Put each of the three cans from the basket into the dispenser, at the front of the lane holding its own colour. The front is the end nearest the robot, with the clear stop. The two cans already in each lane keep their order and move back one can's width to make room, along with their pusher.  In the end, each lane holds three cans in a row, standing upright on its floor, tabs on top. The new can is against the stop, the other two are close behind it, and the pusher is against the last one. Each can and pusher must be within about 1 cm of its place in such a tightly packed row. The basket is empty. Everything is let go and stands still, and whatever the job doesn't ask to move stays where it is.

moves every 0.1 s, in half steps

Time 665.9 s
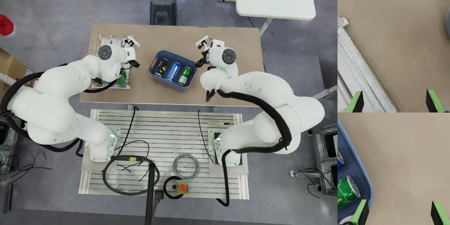C573 R549761418482584551581483557082e596654292 L441767419518588545580513442083e391654300

R485500495494510500483
R469500491489520502484
R452496487484526501485
R452496487483530502495
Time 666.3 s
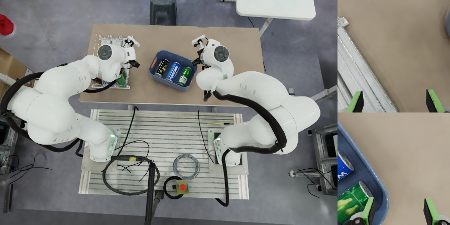C573 R542761415488588546589489545065e592654292 L441767419518588545580513442083e391654300

R451498489480532502500
R451500489480532502500
R451500489482532501500
R451498489482532501500
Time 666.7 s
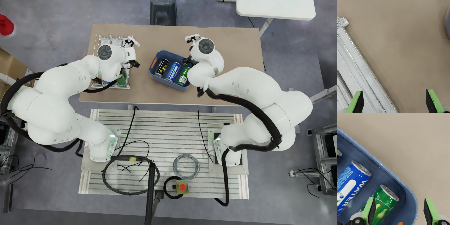C573 R532761412495594535597496523066e588654296 L441767419518588545580513442083e391654300

R451500489483532502500
R452500490481532504500
R454502489480532502500
R452500487480532502500
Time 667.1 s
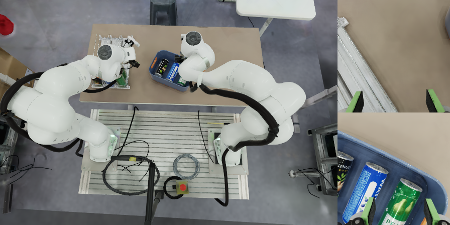C573 R522761409500598522600500499066e585655303 L441767419518588545580513442083e391654300

R449500487480532502500
R451502486483530502500
R471500492490518501500
R476498492490514501500
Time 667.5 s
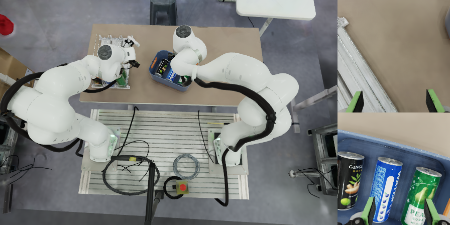C573 R514762407501599511598501481066e583656311 L441767419518588545580513442083e391654300

R478500491490518501500
R469500491489516502500
R478502494493512501500
R483500494493510501500
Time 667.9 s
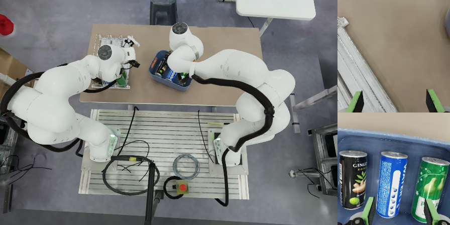C573 R510762405501600505596500470066e582657315 L441767419518588545580513442083e391654300

R483498494494508500500
R485500495496508501500
R486500494496510501500
R485500492494510503500
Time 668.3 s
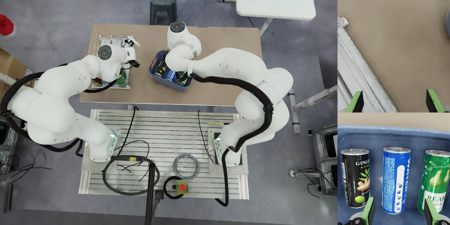C573 R507762404500600501593500464066e582657317 L441767419518588545580513442083e391654300

R489500497496504501500
R494500500
hold
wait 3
R499522501500504500500
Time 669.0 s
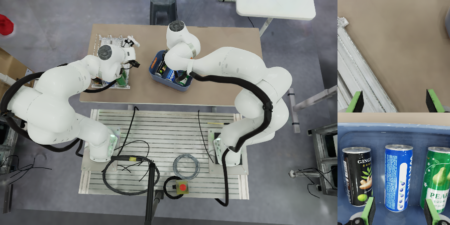C573 R506763404500600500593500462066e581658319 L441767419518588545580513442083e391654300

R494546503500506500500
R493564504
R494560505500502500500
R500550503
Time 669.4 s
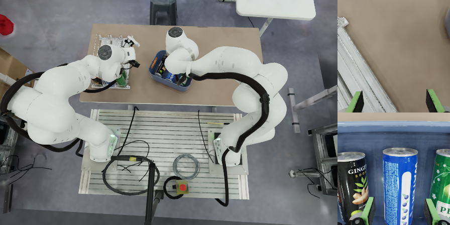C573 R505774404500600499592499460066e580660325 L441767419518588545580513442083e391654300

R500548503
R499544501
R499538501
R501522501503500500460
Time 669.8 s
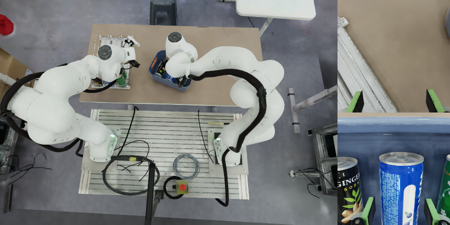C573 R505782404500600499592499460066e579662329 L441767419518588545580513442083e391654300

R501512501503500500460
R500504500500502500460
R500502500500502500460
R500502500500500500460
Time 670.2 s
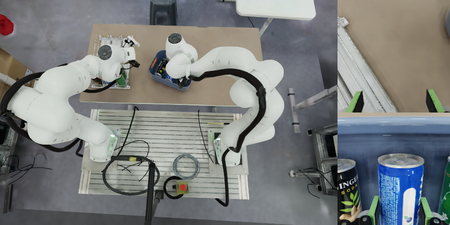C573 R505784404500600500592500460053e579662329 L441767419518588545580513442083e391654299

R500500500500500500460
R500466500500500500460 L500474500
R500432500 L500448500
R500392500 L499414499
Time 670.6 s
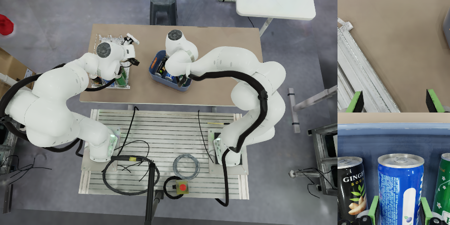C573 R505775405501600500591500460053e580660325 L441760419518588545580514442083e389654296

R502384496 L500404497
R496392498504492502490 L511416498490506495487
R492400500508484503490 L523434498480512491487
R484438498514474503490 L531460501475516485490
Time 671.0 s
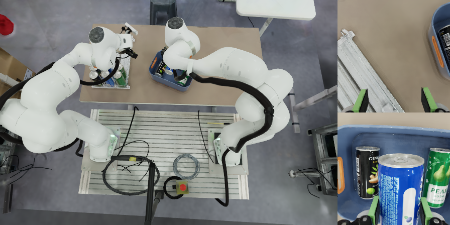C573 R503753405499600505595502468053e582657315 L444744418523590536578505437071e384655290

R483470499517468503490 L534472504475516485500
R480492502521468505490 L535480503474518486500
R483486505521468505490 L535474503474518486500
R483478502521468505490 L534470504474518484500
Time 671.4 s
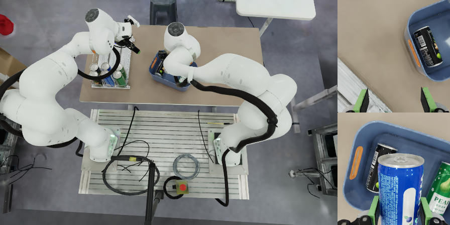C573 R499749405494598518599508493053e582655308 L451739418536592516569485429071e385654300

R481480504520468503490 L532472502474518484500
R481484504521466505490 L534472504472518485500
R483484502521466505490 L535470503474518486500
R483482502521468505490 L535470503475516485500
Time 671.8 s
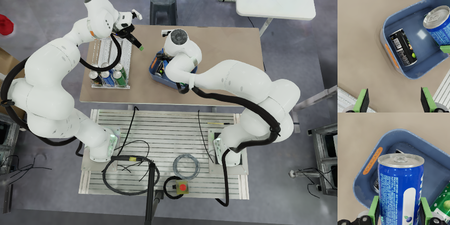C573 R495746406485594530598509519053e583655303 L458734418546589493557464426071e390655311

R482482501520468506490 L532472502475516485500
R480480502520468506490 L531472504474518484500
R483482502520468506490 L532470505472518485500
R482482501521468505490 L532470505474518486500
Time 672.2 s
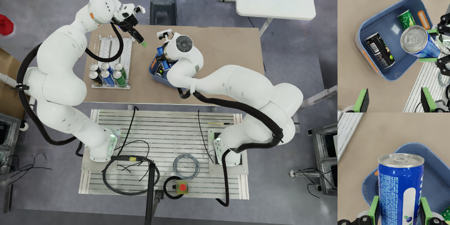C573 R490743406474588539590508544053e585654299 L465729418553580470543445429071e397657323

R482482501518468505490 L531470504476516487500
R490488501511482503490 L520480503486510491500
R493488501508486503490 L514484503488508493500
R491488503513482502490 L513482499488508493500
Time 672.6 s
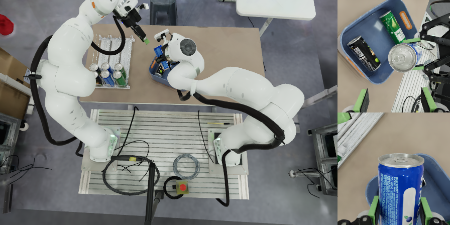C573 R487741407466584542581504558053e585654298 L469725418555572457534434433071e403661333

R490488501511482503490 L514482503486508491500
R494490500508486503490 L513488505489508494500
R497490500506494503490 L508490500493504496500
R497492500506494503490 L507490502494504497500
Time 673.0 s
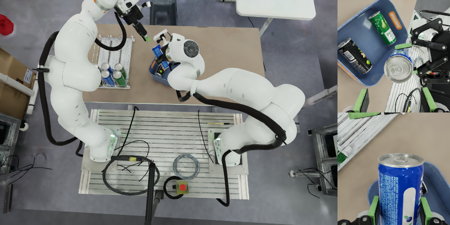C573 R486739407461582543576502565053e586654298 L471723418555566450529428437071e405664339

R494492500507490502490 L508488500493504496500
R491488503508486503490 L513488502490506495500
R494490503507488504490 L511490503490506495500
R496494501503494503490 L506494503494504497500
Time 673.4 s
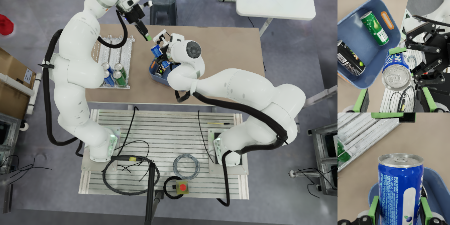C573 R485738407457579543571500571053e587654298 L473722418555562444524424440071e407667343

L500494503
R499496501 L500496500
R500496503
hold
hold
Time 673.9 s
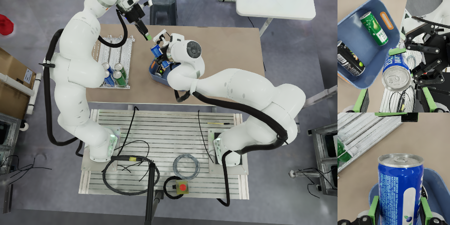C573 R485738407456579543570500571053e587654298 L473721418555561444524424440071e407667343

hold
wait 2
L512510486
L524520472
L532530467
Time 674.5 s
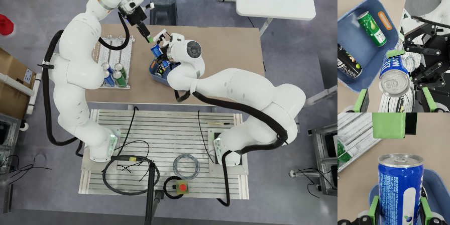C573 R485738407456579543570500571053e587654298 L476724415555561443524423441071e407666342

L528532471
L522530477
L521528478
L513516485503500500460
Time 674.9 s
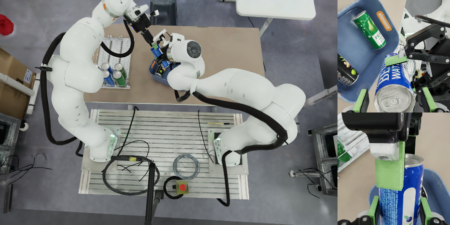C573 R485738407456579543570500571053e587654298 L481729410555561443524423441071e408664338

L506508492503500500460
L499504499501500501460
L501504499500500500460
L504504496500500500460
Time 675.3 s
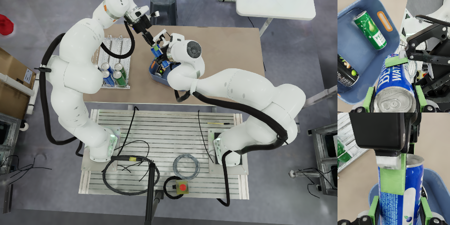C573 R485738407456579543570500571053e587654298 L482730409556562444524424440053e407664337

L504504496500500500460
R500498500500500500514 L504504496500500500460
R500496500500500500513 L503502497
R503492497500500500513 L503502497
